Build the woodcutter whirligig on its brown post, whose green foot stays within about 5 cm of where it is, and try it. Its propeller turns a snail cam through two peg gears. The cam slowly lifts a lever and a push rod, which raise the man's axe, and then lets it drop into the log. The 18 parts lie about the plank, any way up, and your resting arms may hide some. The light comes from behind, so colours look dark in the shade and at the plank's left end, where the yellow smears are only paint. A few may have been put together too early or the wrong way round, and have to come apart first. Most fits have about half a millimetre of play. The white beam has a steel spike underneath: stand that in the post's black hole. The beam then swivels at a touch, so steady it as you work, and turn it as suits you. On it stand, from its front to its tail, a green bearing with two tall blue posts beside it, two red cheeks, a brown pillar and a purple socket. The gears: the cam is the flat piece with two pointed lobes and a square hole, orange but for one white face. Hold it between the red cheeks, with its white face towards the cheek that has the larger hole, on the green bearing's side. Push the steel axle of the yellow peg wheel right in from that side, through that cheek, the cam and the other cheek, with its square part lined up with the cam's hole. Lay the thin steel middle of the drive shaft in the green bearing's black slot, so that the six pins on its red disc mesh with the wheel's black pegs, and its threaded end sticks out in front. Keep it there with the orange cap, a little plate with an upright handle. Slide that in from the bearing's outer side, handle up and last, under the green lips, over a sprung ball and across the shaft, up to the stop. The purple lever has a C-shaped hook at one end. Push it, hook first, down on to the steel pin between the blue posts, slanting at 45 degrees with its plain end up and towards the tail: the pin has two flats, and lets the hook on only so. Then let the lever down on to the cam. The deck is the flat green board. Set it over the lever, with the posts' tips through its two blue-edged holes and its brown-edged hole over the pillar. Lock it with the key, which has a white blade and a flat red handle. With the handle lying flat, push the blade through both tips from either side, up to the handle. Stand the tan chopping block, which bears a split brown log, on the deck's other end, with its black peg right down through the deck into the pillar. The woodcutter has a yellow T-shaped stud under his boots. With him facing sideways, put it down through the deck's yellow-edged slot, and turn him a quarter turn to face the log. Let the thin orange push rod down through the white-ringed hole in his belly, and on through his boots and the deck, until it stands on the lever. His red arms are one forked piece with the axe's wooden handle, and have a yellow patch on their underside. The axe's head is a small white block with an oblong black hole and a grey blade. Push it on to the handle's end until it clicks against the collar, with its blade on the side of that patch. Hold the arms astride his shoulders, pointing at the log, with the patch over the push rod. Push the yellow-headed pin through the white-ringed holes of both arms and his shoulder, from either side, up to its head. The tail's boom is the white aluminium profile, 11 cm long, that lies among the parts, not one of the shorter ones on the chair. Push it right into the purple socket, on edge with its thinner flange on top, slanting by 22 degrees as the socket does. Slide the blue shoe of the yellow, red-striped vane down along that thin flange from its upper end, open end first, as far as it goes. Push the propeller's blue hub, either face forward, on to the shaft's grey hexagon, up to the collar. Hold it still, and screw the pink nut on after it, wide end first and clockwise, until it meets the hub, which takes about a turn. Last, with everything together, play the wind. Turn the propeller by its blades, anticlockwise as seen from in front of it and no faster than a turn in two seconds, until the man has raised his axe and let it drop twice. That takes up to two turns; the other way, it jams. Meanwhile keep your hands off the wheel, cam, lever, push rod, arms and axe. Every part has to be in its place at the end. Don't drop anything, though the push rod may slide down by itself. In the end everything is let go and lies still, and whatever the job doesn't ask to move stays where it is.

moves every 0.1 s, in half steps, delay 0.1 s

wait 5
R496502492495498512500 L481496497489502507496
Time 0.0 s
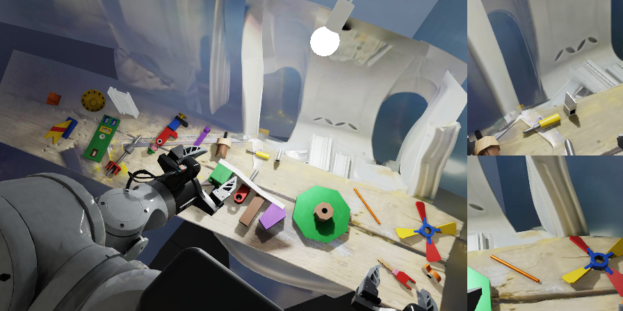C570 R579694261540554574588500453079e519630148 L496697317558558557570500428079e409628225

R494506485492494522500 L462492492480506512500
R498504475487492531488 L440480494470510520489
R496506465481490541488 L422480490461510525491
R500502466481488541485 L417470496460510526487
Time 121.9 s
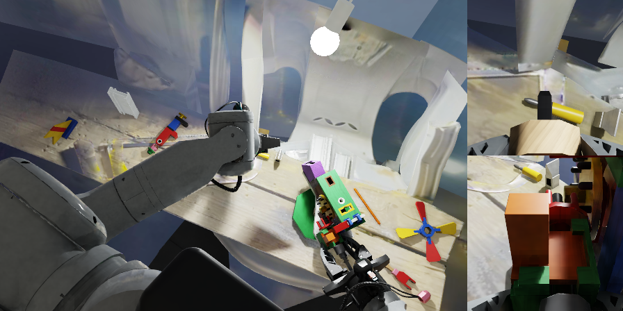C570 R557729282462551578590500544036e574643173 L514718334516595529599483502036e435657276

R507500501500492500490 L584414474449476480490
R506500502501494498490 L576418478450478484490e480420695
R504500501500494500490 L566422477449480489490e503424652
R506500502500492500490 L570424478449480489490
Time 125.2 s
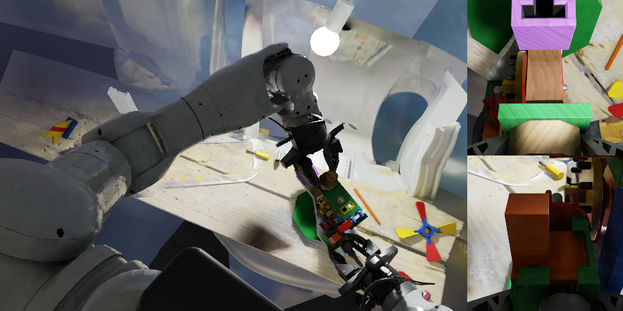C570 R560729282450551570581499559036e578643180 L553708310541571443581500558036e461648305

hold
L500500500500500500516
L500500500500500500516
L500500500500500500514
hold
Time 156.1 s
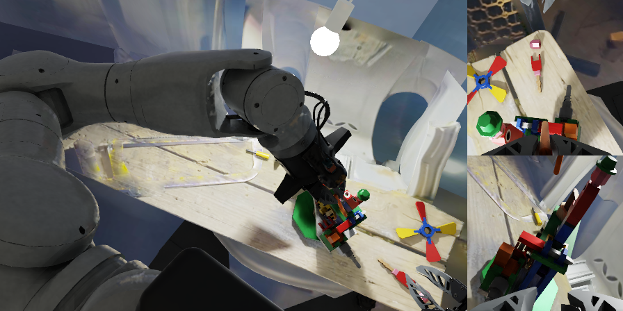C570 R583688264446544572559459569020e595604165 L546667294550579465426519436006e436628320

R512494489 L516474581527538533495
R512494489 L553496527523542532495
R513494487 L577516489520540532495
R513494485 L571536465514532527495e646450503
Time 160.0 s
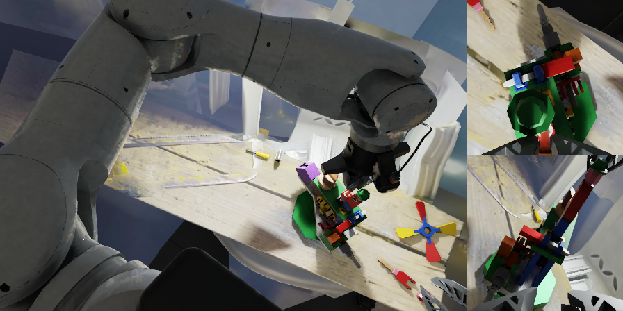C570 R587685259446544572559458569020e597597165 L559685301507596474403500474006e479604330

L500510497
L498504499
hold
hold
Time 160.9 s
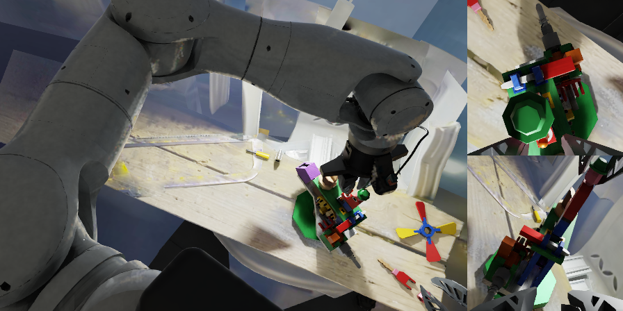C570 R587685259446544572559458569020e597597165 L559687300507596473403500475019e479605330

hold
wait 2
R506508500495514503500 L500492503
R511516499489528507500 L499484504
R509526492481542510500 L499470507
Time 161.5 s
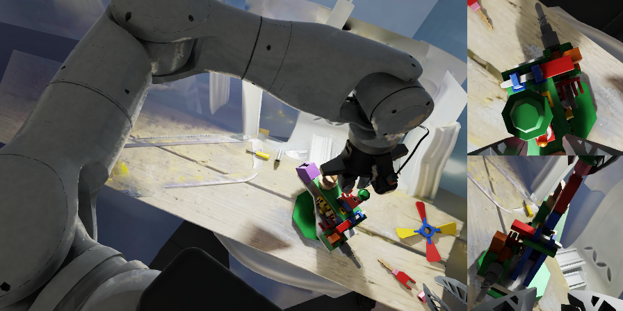C570 R589686259452545575565461565020e597596165 L559686301506596474403500475019e479604330

R512534492477552512500 L498464509
R507538488473554514506 L496462515
R508536491474556515506 L492466519501504498500
R508532494476556513505 L484496528504508498500
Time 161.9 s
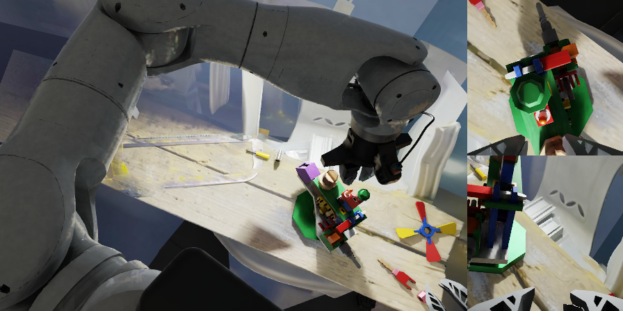C570 R594693259479555581589476539023e598589166 L558679303506596474403500475019e477601331

R508532494477556515500 L478524536506512500500e488488505
R510532498477556518500 L471542538506512502500e488494505
R511534499477556518500 L472544542507510501500
R515528504482556519500 L472546542506510500500
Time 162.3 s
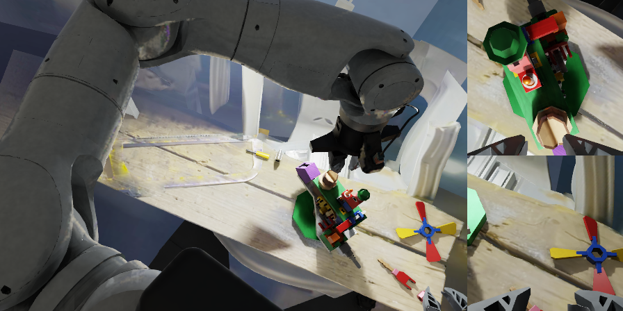C570 R598701256507570571600490501026e598590166 L554684310505597477401501484019e475600332

R516526509486558520500 L471548538504512501500
R517530511491556526505 L471548538507512501500
R514532514497554531505 L471548538507510501500
R513534519500556531500 L471548538504510501500
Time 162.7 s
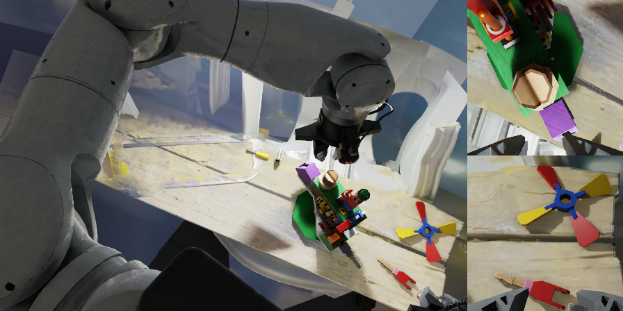C570 R601709255520580556591505460030e595601164 L549692319504598482400502493019e472601333

R502534525501556533500 L471548538504512501500
R491532532504556532500 L471548538507512501500
R489530535504558529500e455594501 L471548538507510501500
R485530537501560524500e444604511 L472548537506510500500
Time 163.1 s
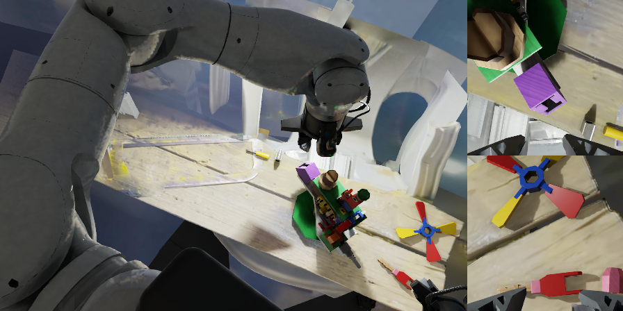C570 R601717258522586546564523427031e590616164 L544702327502599487400503502019e470604333

R482532534498562522500 L471548538506510500500
R480528536495564519500 L469548537506512502500
R483526538493564515500 L470548535506512502500
R484524541491562514500 L475550533506512500500
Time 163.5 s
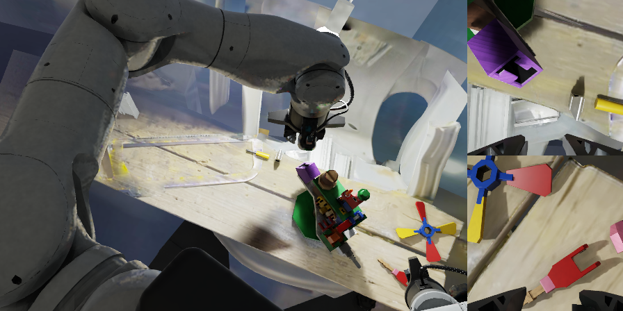C570 R598725262528591530521524405031e579636170 L539711335502600491401503510019e469606332

R481526539488562511500 L476552529504512501500
R482526537487562510500 L475558526506512502500
R479528537485562511500 L481560523507512501500
R483526536484562510500 L487564510506512502500
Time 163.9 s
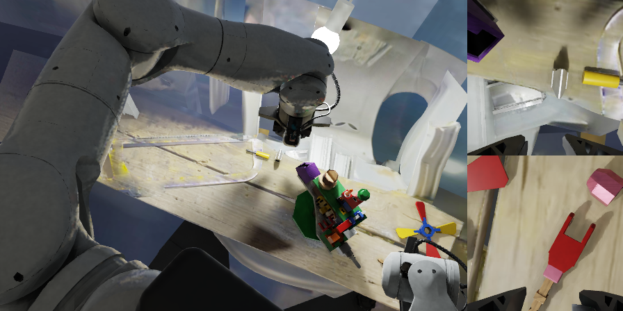C570 R594731266529596505474513404031e570650186 L535721341502600496402502520019e470610331

R485526537484562510500 L490566502505512504500e517544480
R489518532489548507500 L495552496503510503500e513538482
R494510526493534505500 L498538493502504501500
R500504513496518502500 L503518497
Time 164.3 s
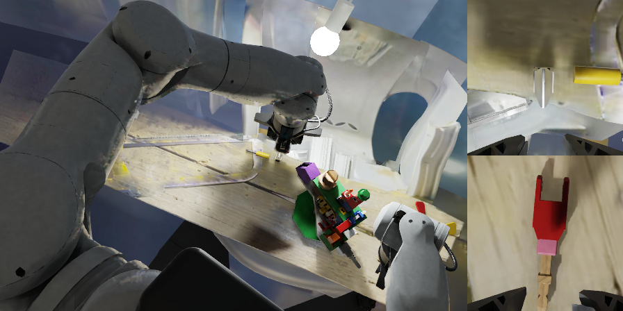C570 R590736271521597485440501420031e564656203 L533732343500600500404500527019e472617328

R502500510 L500508497
R503498505
R503496505
R503496505
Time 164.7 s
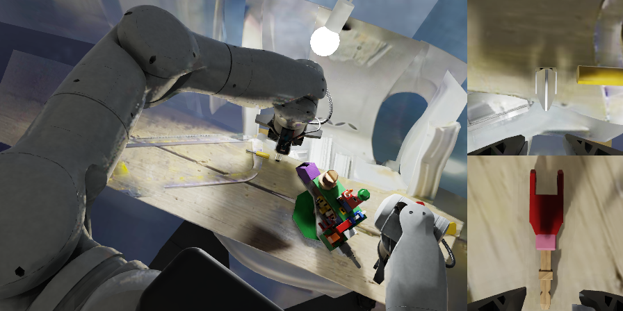C570 R590737272519597482436499423031e564656207 L533733342499600500404499527019e473618328

R503496505
R503498505
R503498505
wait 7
R515512489 L496518486
R525522479500500497500 L492532475
R522522474 L491530474
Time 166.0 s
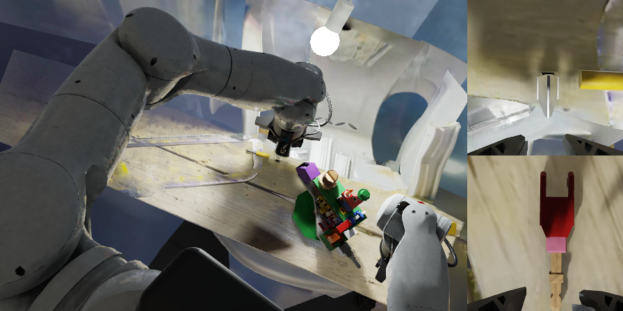C570 R593738272520597484436501423031e564656207 L533735341500600500404500528019e473619327

R512522479497502500500 L493524484
R511522483 L496522489
R509520486498500499500 L495522491
R506516490 L498518493
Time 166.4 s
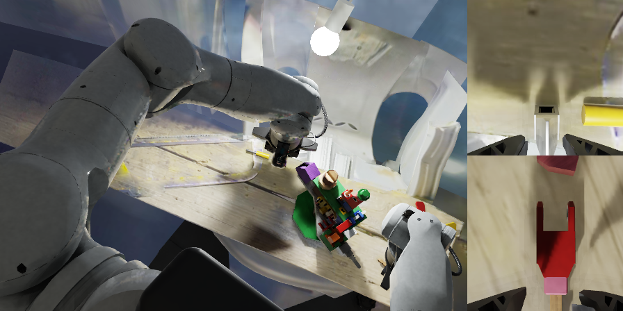C570 R596742268521596483435501424031e564656206 L532740337500600500404500528019e474622326

R502516491e511496499 L500514497
R501516493e513494500 L498514499
R505512494 L499514502
R503512497 L499514502
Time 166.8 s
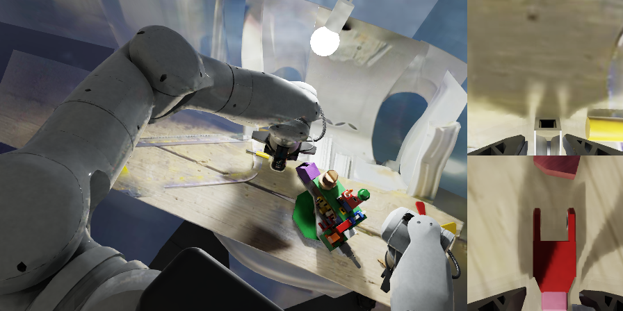C570 R597745267522596482435501424031e565655206 L532744337500600500404500528019e475624324

R501512496 L500512500
R498508499 L498508499
R497504500
R497502500499500502469 L499500502500502500480
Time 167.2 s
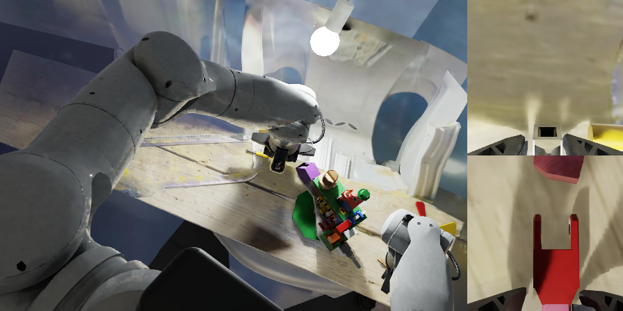C570 R598746267522596482435501424031e565655207 L531746336499600500404499528019e476625323

R496502499499500502469 L499500502500502500480
R496502499500500500483 L499498502500500500486
R497500497500500500488 L500498503500500500486
R497500497500498500488 L500500500500500500486
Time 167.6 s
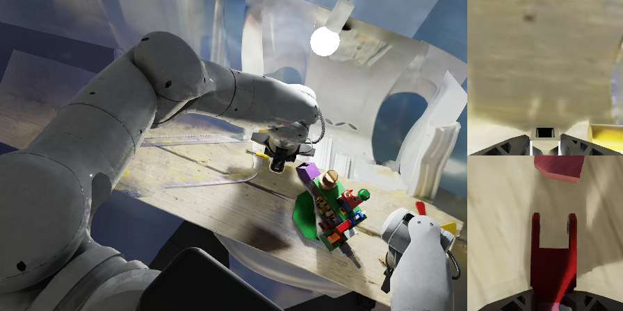C570 R598746267522596482435501424013e566655207 L531746336499600500404500528015e476625323

R497500497500498500488
R497502497
R497502497
R497502497
R497502497
R497502497
R497502497
R497502497
hold
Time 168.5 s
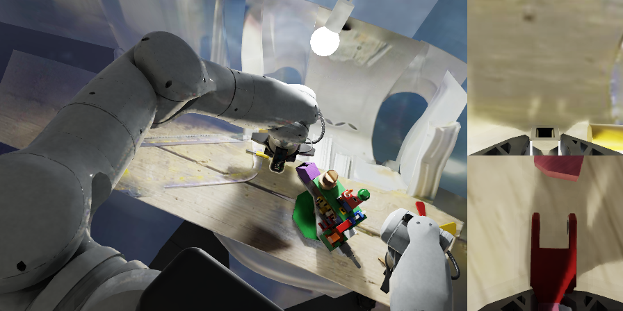C570 R598746267522596482435501424013e566655206 L531746336499600500404500528015e476625323

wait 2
R500484500 L500492500
R500468500 L500486500
R497444500504486498490 L502476501
R490430497505472497490 L502470501
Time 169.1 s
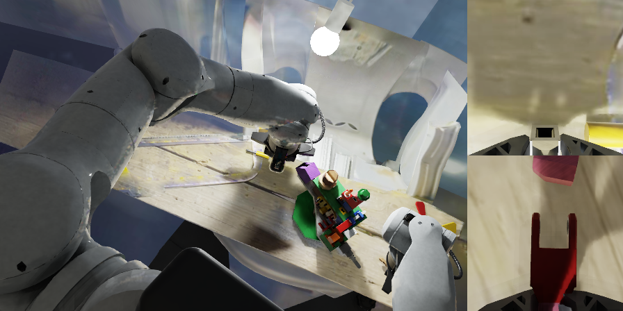C570 R597742267522596483437501423013e567655204 L531744336499600500404499529015e475624324

R482442493509452495490 L503464500500500497490
R475456492514440493490 L503462500498500496490
R470466486511438493490 L500458494494502492490
R470468486511438493490e535458425 L498456490492504488490
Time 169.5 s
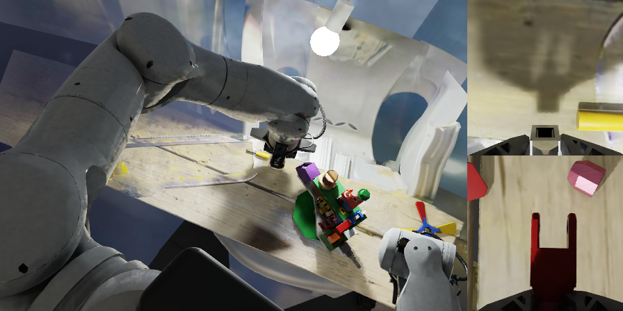C570 R594731267529596500468510406013e571651190 L531737336501600499404501529015e470620327

R472468487511438493490e539450428 L492456485487506484490
R472466484511438493490 L491456479484508482490
R470466486511438493490 L487456481484508479490
R473466483511438491490 L488456480484508479490
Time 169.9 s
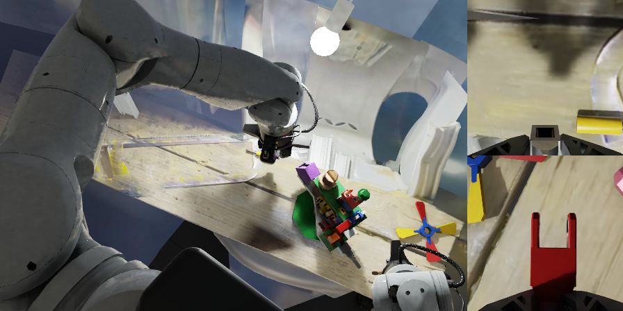C570 R588724265529593522513519403013e578641176 L529729333512599489406515532015e460614331

R473466485511438491490 L487456481484506479490
R472468484509438492490 L491454479482508477490e436488499
R474468484509438492490 L490456478484508479490e439492495
R474466484511438491490 L491460477484506479490
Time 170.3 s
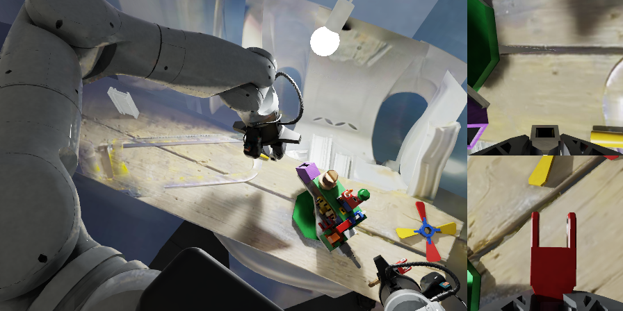C570 R582716264520589542556525421013e586626167 L526721329526594477412533534015e447610332

R473466485509438486490e525432479 L493460474484506479490
R470468486507440482490e520440485 L494462476485506477490
R467468496509444476490 L498462475485508477490
R463472500512446471490 L498464472485506477490
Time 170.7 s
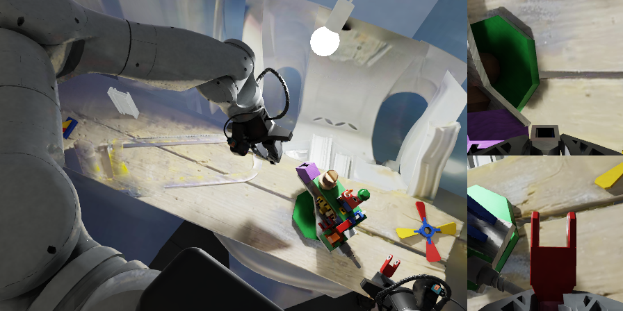C570 R576709262508583555587521455013e591613164 L525713324539585465421551534015e438609330

R454474505513446472490 L503464471485506477490
R454476505512446471490 L502468470485506477490
R455476510513448469490 L507468470485506477490
R454476511514448470490 L506468468485504477490
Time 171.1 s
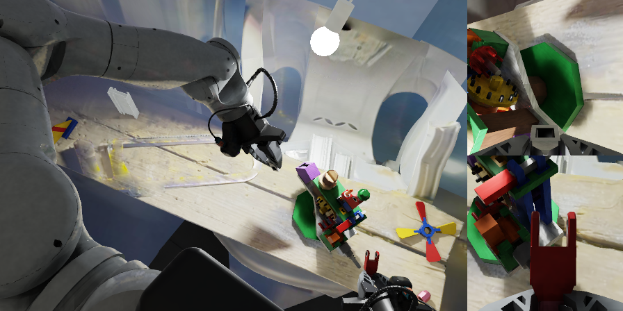C570 R567704264502576564600502495013e593609163 L526705317551573455432567531015e432609329

R456476512517448470490 L510468469485504477490
R458476512519450471490 L511470468485504477490
R457476511523450472490 L514472468488504477490
R458474512529452472490 L513474469488504477490
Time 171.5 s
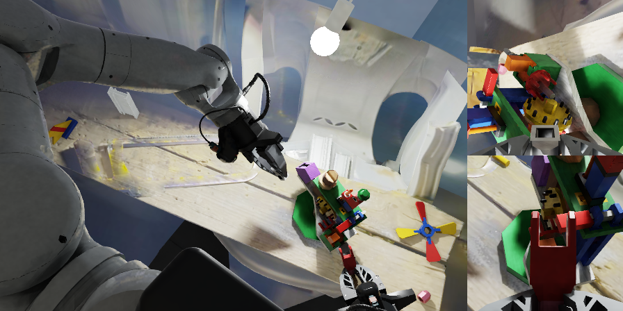C570 R557699266491568573592478531013e593608163 L529699310561558446446580525015e430610327

R461478509530454473490 L516474469488504477490
R461480509532454474490 L519474469488502477490
R465482510535456474490 L518474466487502476490
R465480510538456477490 L518474466487504476490
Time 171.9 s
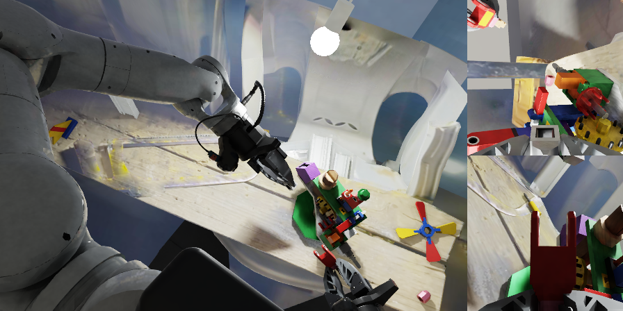C570 R548693268476552582570451552013e593608163 L532693303568541440462591519015e430613326

R467480511539458478490 L517476467487504478490
R468482513541460479490 L519474469488504477490
R468482513544460482490 L517474467488504477490
R470482514544460482490 L518474466487504476490
